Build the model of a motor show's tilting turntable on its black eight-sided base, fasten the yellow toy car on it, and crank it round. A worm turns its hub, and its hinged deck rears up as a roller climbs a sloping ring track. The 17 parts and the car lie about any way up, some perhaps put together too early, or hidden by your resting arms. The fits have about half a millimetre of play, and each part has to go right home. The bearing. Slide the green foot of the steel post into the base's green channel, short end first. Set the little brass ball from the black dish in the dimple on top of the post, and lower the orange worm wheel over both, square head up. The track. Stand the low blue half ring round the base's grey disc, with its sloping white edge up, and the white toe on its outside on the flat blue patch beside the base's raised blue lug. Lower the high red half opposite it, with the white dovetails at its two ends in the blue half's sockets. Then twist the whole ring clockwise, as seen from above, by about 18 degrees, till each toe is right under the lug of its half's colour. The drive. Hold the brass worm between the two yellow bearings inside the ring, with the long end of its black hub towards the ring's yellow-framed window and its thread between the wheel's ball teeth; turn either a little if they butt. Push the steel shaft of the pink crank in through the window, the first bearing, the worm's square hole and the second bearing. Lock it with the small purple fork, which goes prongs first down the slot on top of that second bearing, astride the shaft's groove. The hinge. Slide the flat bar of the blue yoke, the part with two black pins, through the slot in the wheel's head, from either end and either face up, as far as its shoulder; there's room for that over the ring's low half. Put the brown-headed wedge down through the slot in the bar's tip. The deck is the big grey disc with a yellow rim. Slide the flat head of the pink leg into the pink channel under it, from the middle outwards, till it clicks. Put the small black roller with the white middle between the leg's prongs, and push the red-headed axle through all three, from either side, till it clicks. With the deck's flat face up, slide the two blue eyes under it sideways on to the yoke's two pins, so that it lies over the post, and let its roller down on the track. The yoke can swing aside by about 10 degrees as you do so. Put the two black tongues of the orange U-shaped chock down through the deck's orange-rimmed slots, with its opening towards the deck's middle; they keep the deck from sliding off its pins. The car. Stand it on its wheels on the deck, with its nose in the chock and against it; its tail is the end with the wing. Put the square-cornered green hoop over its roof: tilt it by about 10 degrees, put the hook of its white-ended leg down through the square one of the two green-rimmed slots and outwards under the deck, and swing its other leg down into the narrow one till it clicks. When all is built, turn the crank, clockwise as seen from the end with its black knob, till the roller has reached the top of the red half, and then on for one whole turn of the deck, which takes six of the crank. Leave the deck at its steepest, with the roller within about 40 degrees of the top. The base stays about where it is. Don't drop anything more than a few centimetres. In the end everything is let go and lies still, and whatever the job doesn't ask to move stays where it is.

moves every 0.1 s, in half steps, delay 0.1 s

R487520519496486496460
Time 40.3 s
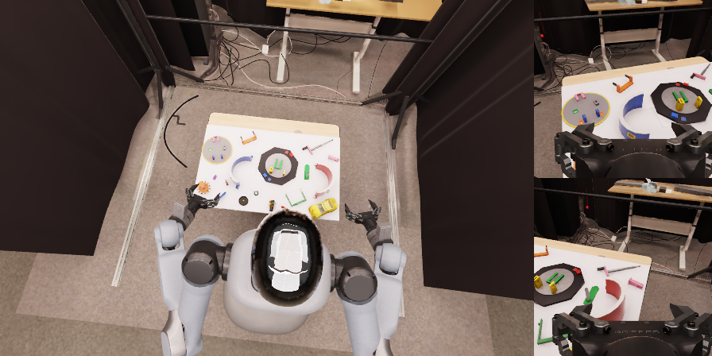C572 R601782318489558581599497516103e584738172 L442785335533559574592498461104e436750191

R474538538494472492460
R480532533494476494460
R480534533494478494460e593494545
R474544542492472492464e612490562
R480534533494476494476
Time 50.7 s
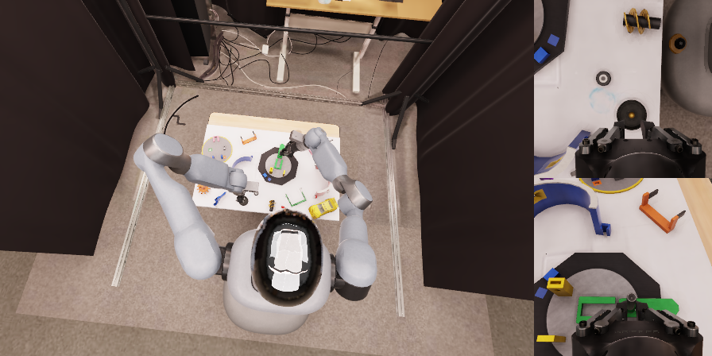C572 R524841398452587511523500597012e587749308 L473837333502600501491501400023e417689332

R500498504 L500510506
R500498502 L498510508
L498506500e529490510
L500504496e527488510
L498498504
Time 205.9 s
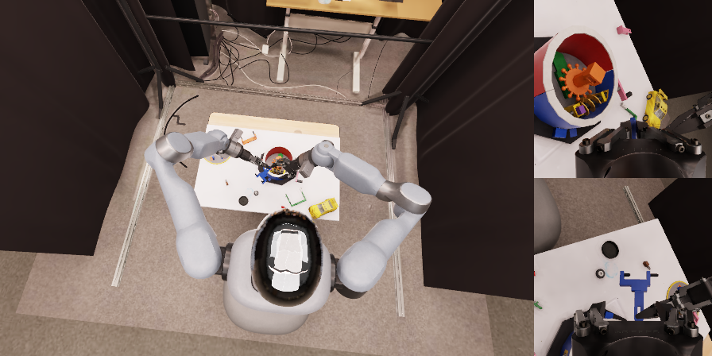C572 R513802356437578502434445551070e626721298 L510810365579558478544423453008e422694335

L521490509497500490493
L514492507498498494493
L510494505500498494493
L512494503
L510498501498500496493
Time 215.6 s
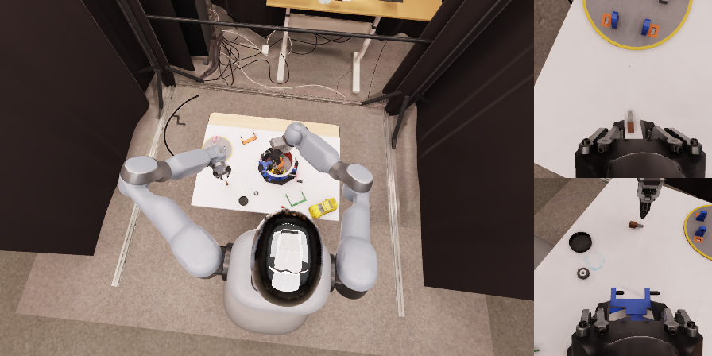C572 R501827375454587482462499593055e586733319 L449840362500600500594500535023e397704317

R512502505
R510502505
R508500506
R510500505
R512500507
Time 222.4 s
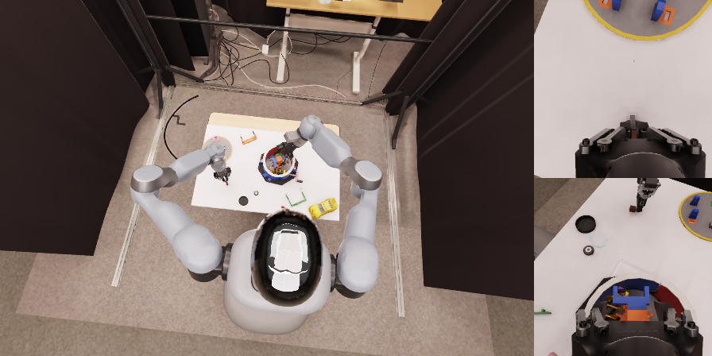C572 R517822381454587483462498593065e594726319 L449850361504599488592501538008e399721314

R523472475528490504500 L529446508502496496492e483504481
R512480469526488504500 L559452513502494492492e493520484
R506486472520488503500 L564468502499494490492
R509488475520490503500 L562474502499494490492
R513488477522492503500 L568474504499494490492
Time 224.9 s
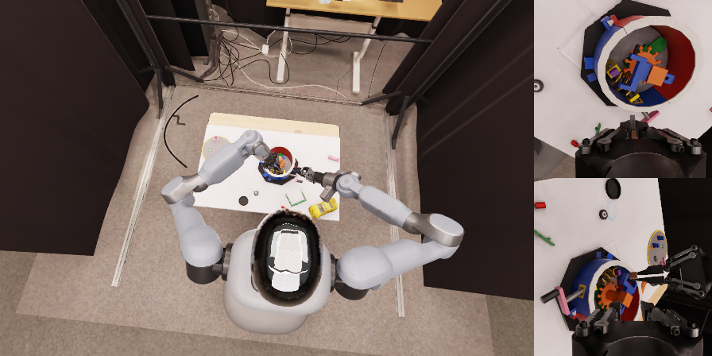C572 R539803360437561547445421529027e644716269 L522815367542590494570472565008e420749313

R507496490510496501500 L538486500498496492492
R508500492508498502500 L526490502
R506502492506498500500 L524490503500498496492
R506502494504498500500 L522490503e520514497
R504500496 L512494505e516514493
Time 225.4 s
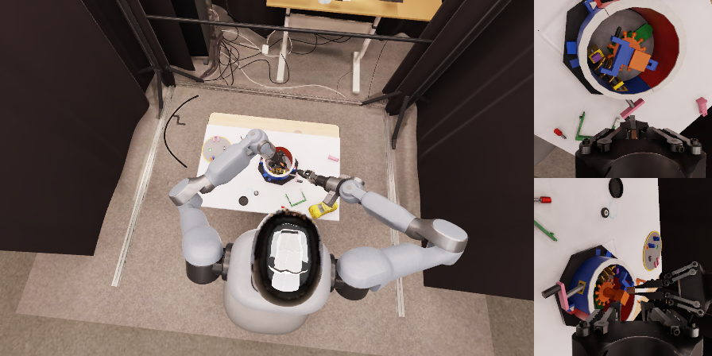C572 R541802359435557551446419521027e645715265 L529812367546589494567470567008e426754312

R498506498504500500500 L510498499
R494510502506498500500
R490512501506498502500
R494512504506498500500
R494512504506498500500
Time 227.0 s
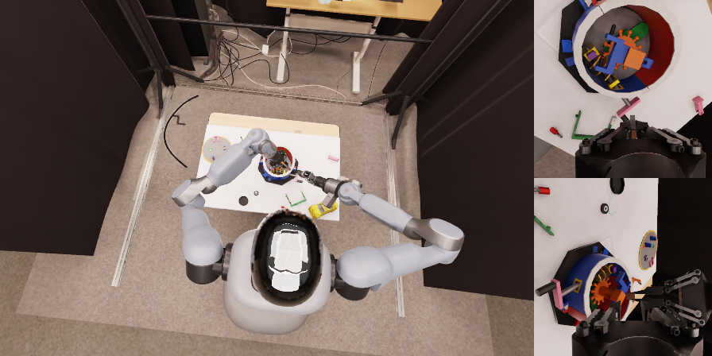C572 R539804359433552553446417514027e644718266 L531811367547588494567469567008e428755312

hold
R488508509500500498500
R479514515500500496500
R477512513
R485510513
R491510513
R493510510
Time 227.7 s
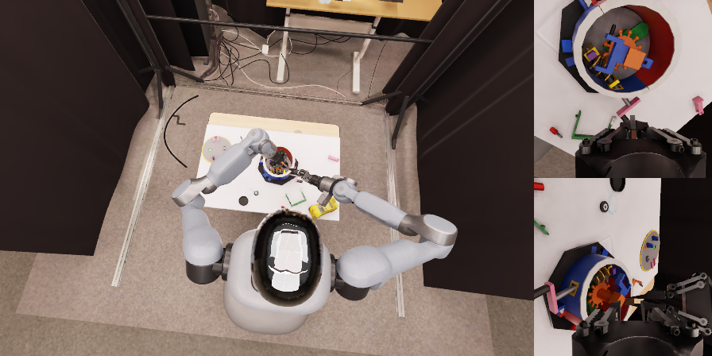C572 R534806362434553553445418514027e642721270 L531811367547588494567469567008e428755312

R494510508
R494508506
R494508506
R494508506
R494506504
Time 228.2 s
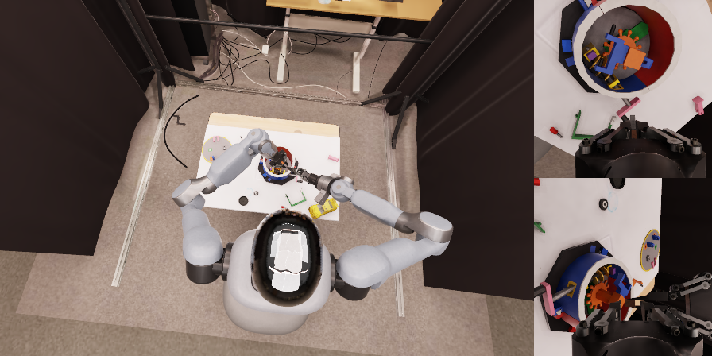C572 R532808364434553553445418514027e641722273 L531811367547588494567469567008e428755312

R498504502
hold
R502502500498500498480
R500502500498500498480
R498498500500500500486
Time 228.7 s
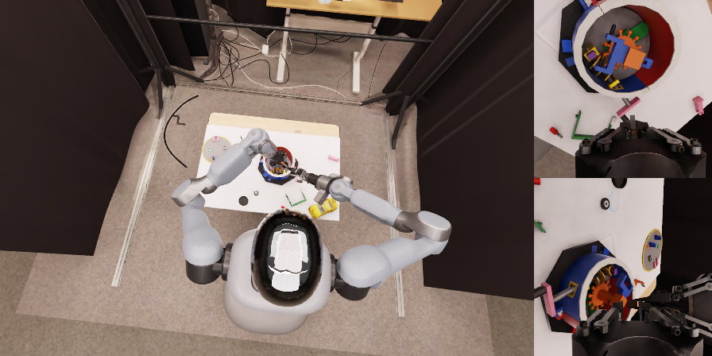C572 R532809364435554553444418514017e640723273 L531811367547588494567469567008e428755312

R500500500500500500494
R500500502500500500494
R500500500500500500494
R502500500
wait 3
L500500500500498500514
L500500500500498500510
L500500500500500500508
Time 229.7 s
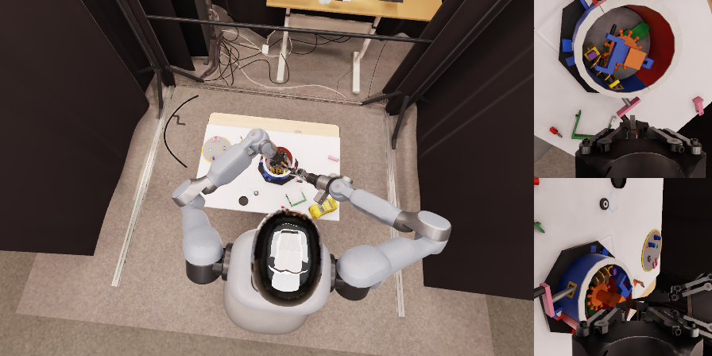C572 R532809364434554553444418514013e640723274 L531811367547588494567469568012e428755312

hold
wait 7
L486476501
L474454502
L466456504510508499500
L466474498516518499500
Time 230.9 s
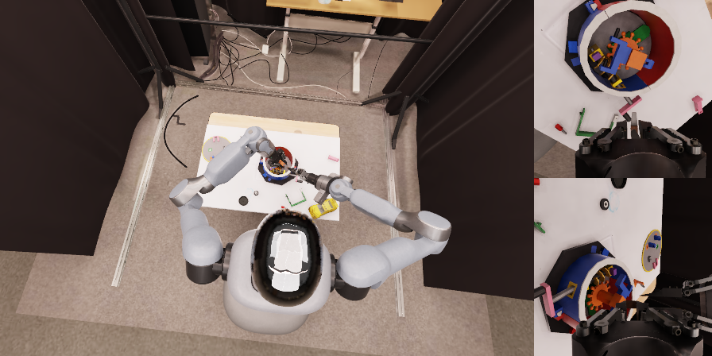C572 R532809364434554553444418514013e640723274 L527807367546588494568469567017e425754312

L467504486522524501500
L471522482526528500500
R497502510486508495490 L472532472524532501500
R495504520473516492490 L472530474524532501500
R482490531471516492490 L471528476526530500500
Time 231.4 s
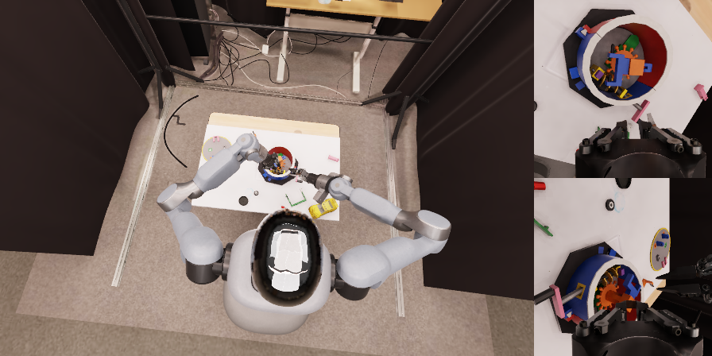C572 R533811365439560551442422523013e639723276 L519809365546589502581457541017e415752306

R484492531469516492490 L472528474524530501500
R486494533469516492490 L472530474524532501521
R490496535471516490490 L473530476524532501521
R492496535471518490490 L470530474524530501515
R492496535469518490490 L472528474524530501500e451464477
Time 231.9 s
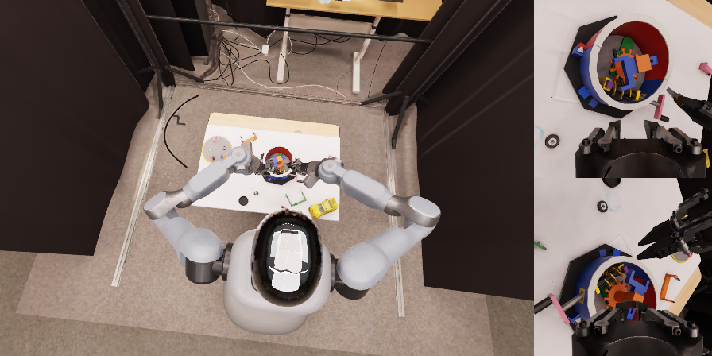C572 R530811371452579538442438553013e632724288 L512816361547588510588452507035e404749298

R492498535469518490490e451512557 L472530472524532501500e451456483
R492498537469518490490e447512557 L471528476524532501500
R492500535469518492490 L471526478524530501500
R494500536469520490490 L470532472524530501500e463460484
R496500536469520490490 L472532472524530501500e463452490
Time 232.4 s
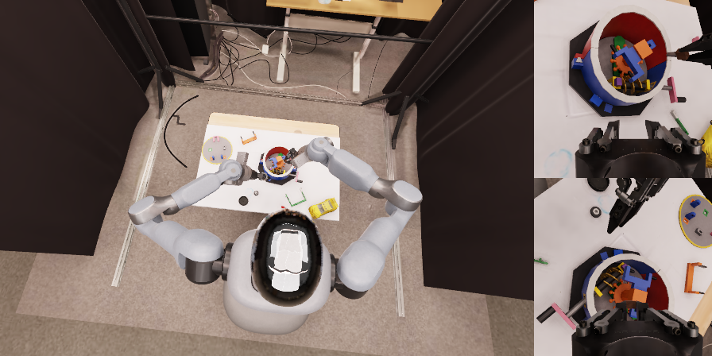C572 R528812377464591519447463576013e619725303 L504823356551584517585455471036e393741291

R492498537469518490490 L471528478524532503500
R496500536467520488490 L473526480524532501500
R494500536467520490490 L471528478524530501500
R498516532473518492490 L465534476524528501500e477466489
R502532530479516491490 L468532474524530501500e482468493
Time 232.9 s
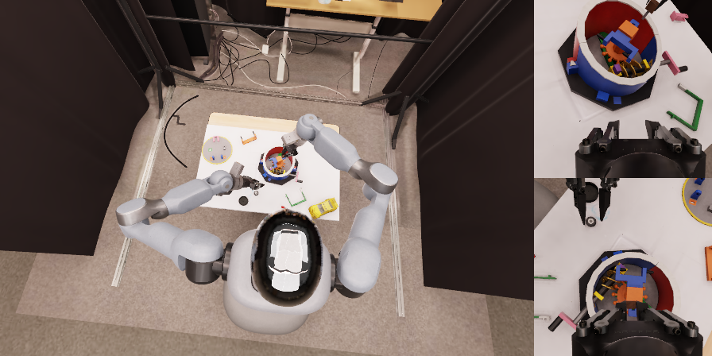C572 R525813384474597496457492590013e601724317 L497830351556580522572466439036e386733288

R503524516490508495490 L465530480524530503500
R502508508 L469528482524530501500
R504500502 L467530480524530501500
Re500480506 L465534478524528501500
Re500478508 L467534478522526501500
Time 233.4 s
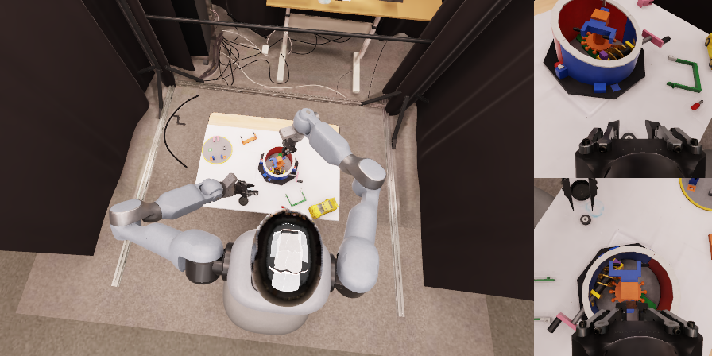C572 R525816386477597491462500593013e593724321 L490837346562574524551484416036e383728286

R502498504 L471530480518524501500
L477522485514518501500
L488520493508510502500
L500520494504506502500
Re500484506 L508518496502506500500
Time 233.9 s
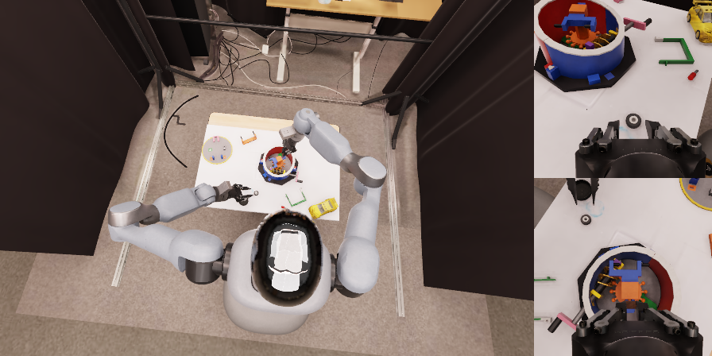C572 R526816386477597491462500593013e593721322 L485842343565572524537497407036e382727285

Re500482506 L508514496502504500500
L504514498502504500500
L506514496502504500500
L506514496502504500500e506516496
L506512496e504514494
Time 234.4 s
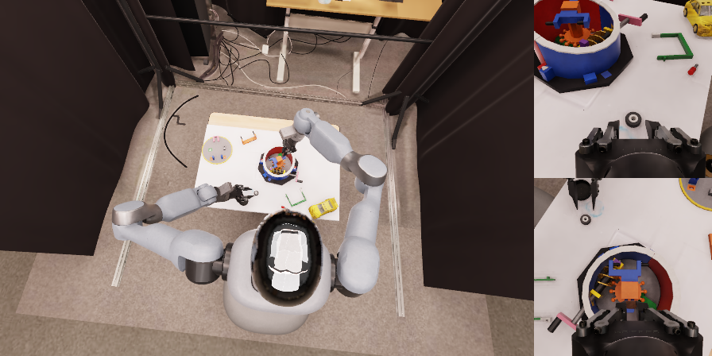C572 R526816386477597491462499593013e593719323 L486846343566571523533499406036e384730286

L504506498
L504502498
hold
L504500498
L504500498
L504500498
hold
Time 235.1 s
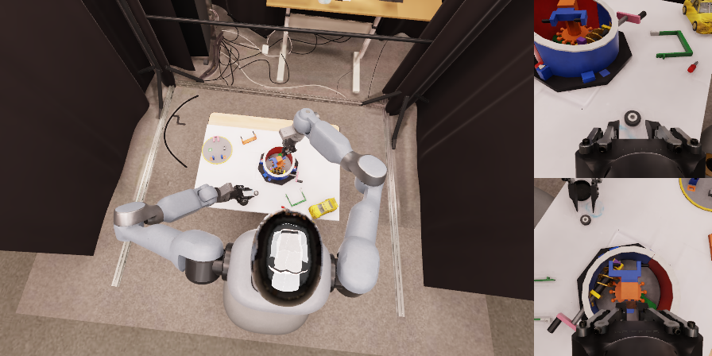C572 R525816386477597491462499592013e593719323 L487847343566571523533500406036e384731285

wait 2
R500506500
R500510500
R502514500
R504518498
R504518498
R504512498
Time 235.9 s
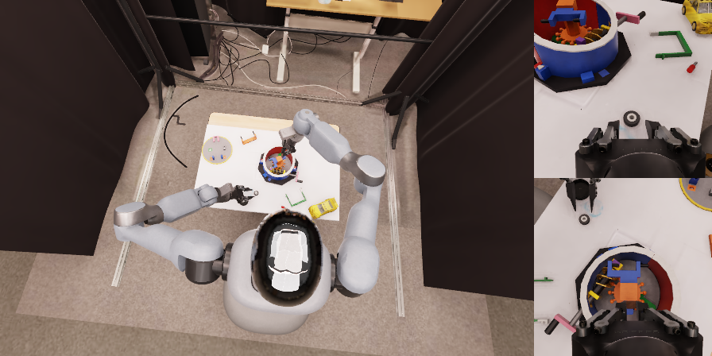C572 R525818387477597491462499592013e593720323 L487847343566571523533500406036e384731285

R504510500
R504510500
R504514500e494496504
R504518498e494496504
R500500500500500500490
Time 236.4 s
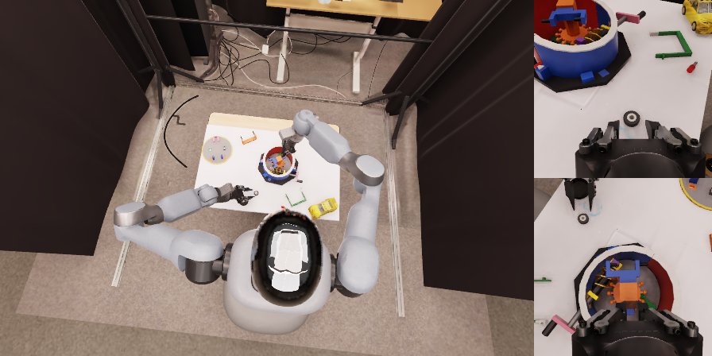C572 R525819387476597491462499592013e592720323 L487847343566571523533500406036e384731285

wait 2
R502502500
hold
R506502498
R510500497
R510502497498502498490
R508504498
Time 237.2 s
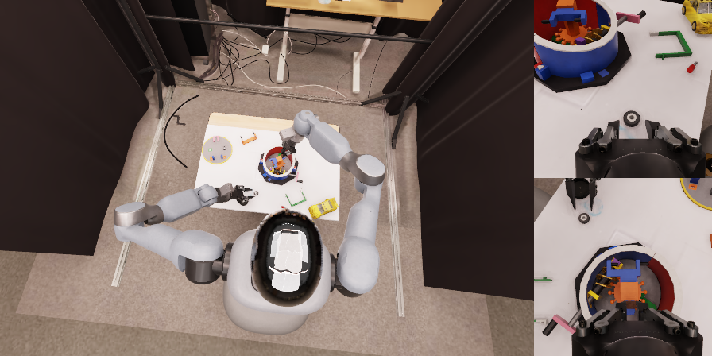C572 R525819386476597491462499592013e592719323 L487847343566571523533500406036e384731285

R504506500
R504508500
R502512500
R502516498
R502512498
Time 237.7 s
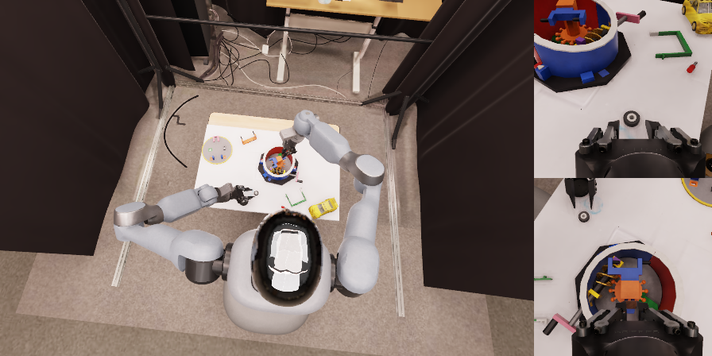C572 R526821387477597491462500593013e592720323 L487847343566571523533500406036e384731285

R504512500
R502514500
R502514500
R504512498
R504510500
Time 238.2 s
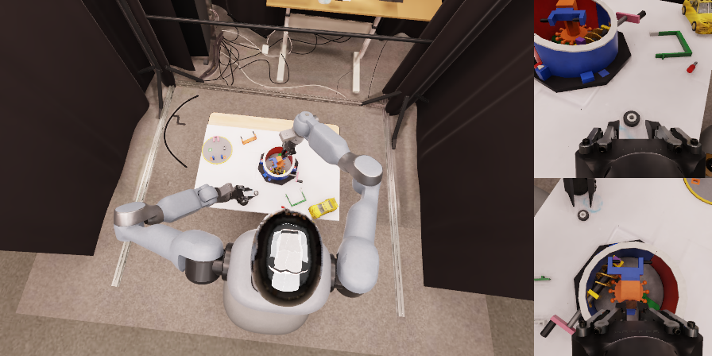C572 R526823386476597491462500593013e591721323 L487847343566571523533500406036e384731285

R504508500e498494502
R504506500
R504500502
hold
hold
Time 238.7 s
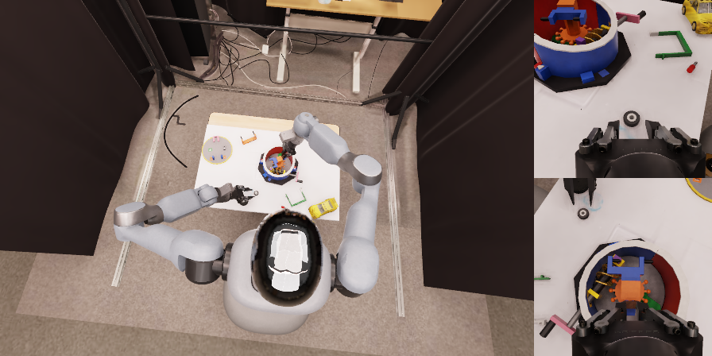C572 R526824386477597491462500593014e591720323 L487847343566571523533500406036e384732285

R502500502500500500514 L506506502
R502498502500500500510 L510510503
R502498502500500500508 L510512503
L504512504502500500500
L504512502
L504512502
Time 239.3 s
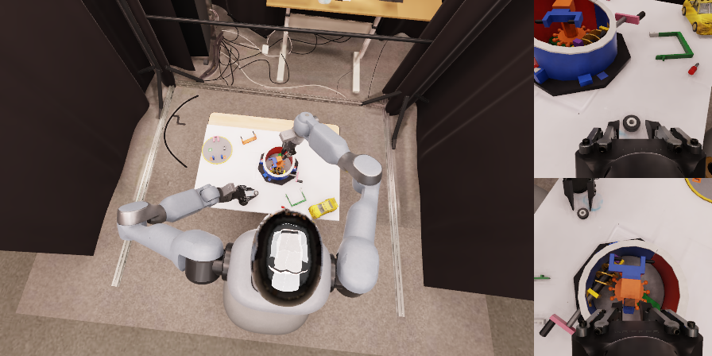C572 R526824386477597491462500593022e591720323 L490849344567571523532500405036e386734286

L504510502
L504510504
L500508502
L498504500
L496502500500500502477
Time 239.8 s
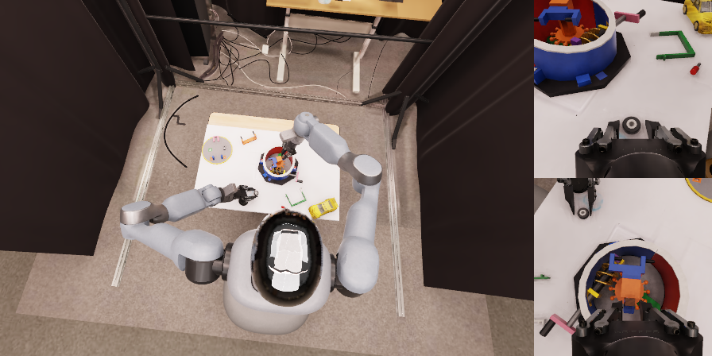C572 R526824386477597491462500593022e591720323 L491850344567570523532500405036e387735287

L496502500500500502477
L496502500500500500483
L496500500500500500490
L496502500500500502490
L496502500500500502490
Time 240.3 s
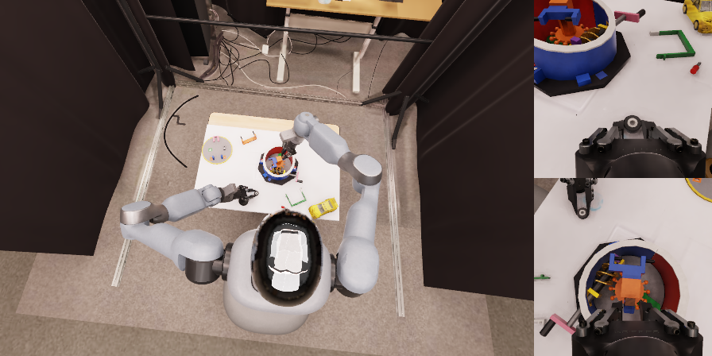C572 R526824386477597491462500593022e591720323 L491850344567571523532500405025e387735287

hold
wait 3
R508474502
R516450503
R527462508510486499500
R530490506518470497500
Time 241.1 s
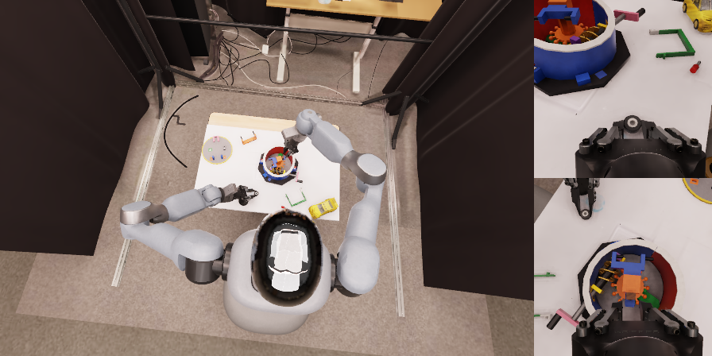C572 R529818387477597491461499592022e594717323 L491850344567571523532500405025e387735287

R536510498520464497500
R534510500522466497500
R536510500522466497500
R532510496520464497500
R534510498518466495500
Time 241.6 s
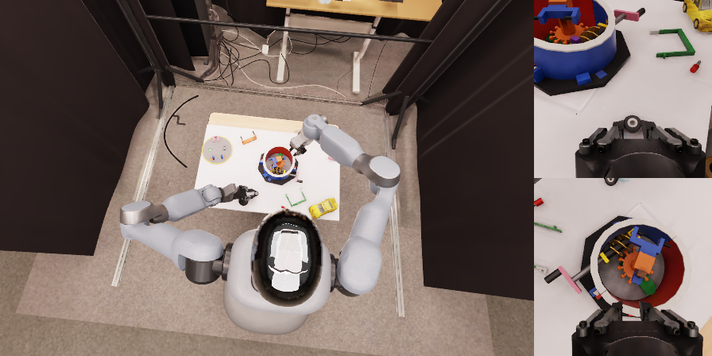C572 R538819389480598504435484575022e604713319 L491850344567571523532500405025e387735287

R536512498518466493500
R536510500516464491500
R538510498514464491500e523500485
R536510502513466489500e521502485
R536514500513466489500
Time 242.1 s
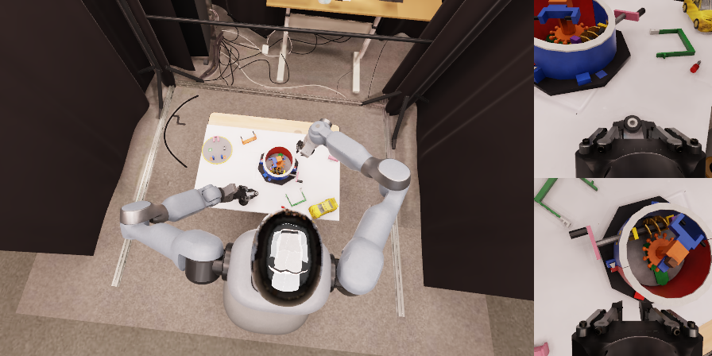C572 R548821390485598513414481548022e610711316 L491850344567571523532500405025e387735287

R534514496513464487500
R540512498513466487500
R536510500513466487500
R538512500511464487500
R538512498509464487500
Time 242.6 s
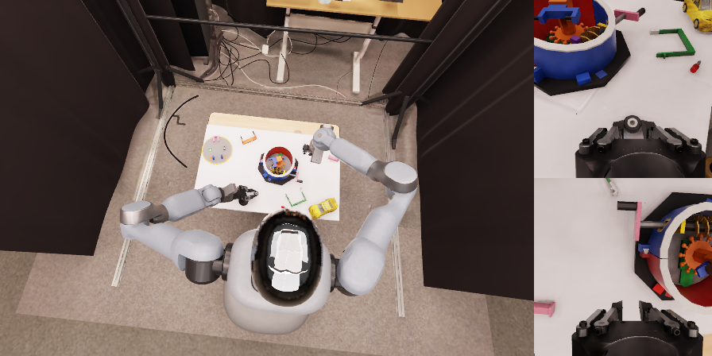C572 R558824391491597521402487516022e615709313 L491850344567571523532500405025e387735287

R540510500509466487500
R540512500507464488500
R540512500503462488500
R542512500501464486500
R546510503499464486500e489462515
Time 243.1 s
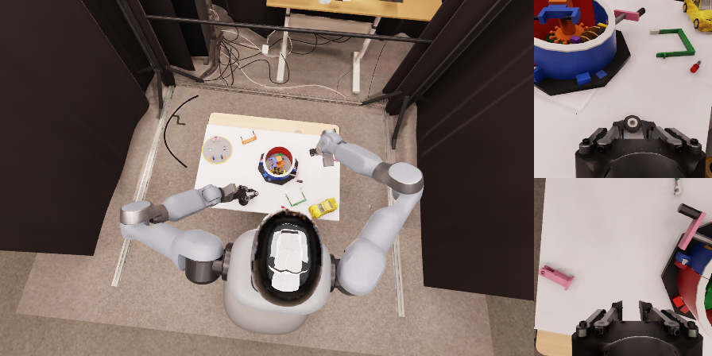C572 R568827391494597525402498483022e617706312 L491850344567571523532500405025e387735287

R544512501497464486500e481456521
R550508507499464484500
R548510503499464486500
R546512501497464486500
R544512503497464486500e467462524
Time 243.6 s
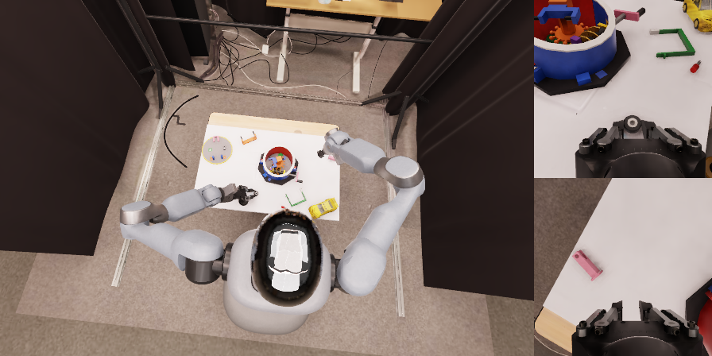C572 R579829392498597523413509451022e614699315 L491850344567571523532500405025e387735287

R542510506497462488500e461462526
R550508507495462488500
R552510505494464492500
R548510505492462494500
R548508505492462494500
